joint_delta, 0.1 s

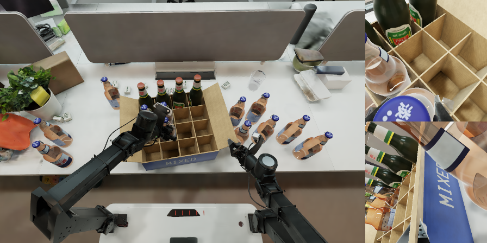R joints 7 57 13 29 -22 52, 306 -196 154, 84 49 -24, 9 -56 -82, 4. L joints -34 83 65 -20 -2 0, 366 72 197, 63 -41 -66, -53 -85 1, 41. Camera -8 2 896, 48 0 -87, 0 -100 0

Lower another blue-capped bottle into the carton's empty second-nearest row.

R500500500500500500496 L500506485520501500459
